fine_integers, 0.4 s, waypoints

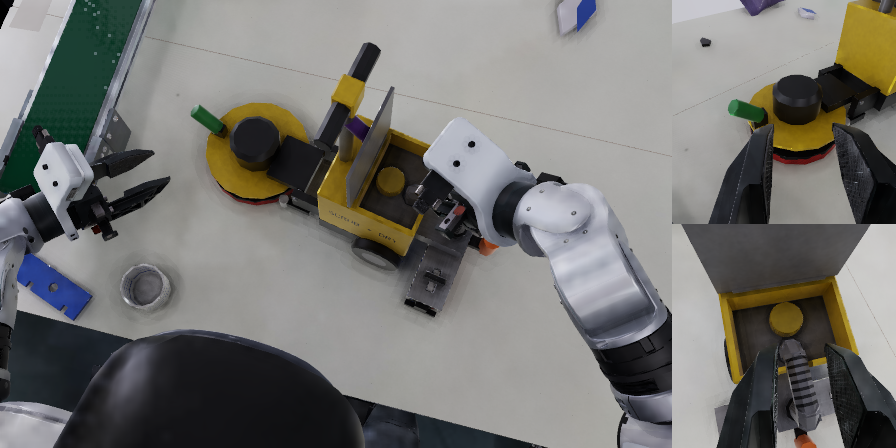R 310 -78 185, 36 60 -71, 90 -41 10, 24. L 277 215 127, 71 -65 -26, -67 -74 1, 32. Camera 83 -36 761, 27 7 -96, 24 -97 0
30983,-7814,18469,-21936,-14736,-9747,2416,27672,21518,12678,20509,-7884,15597,3227

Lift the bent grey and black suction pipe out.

27689,-10824,16358,-23748,-9207,-16496,2346,27671,21498,12729,20507,-7895,15641,3305
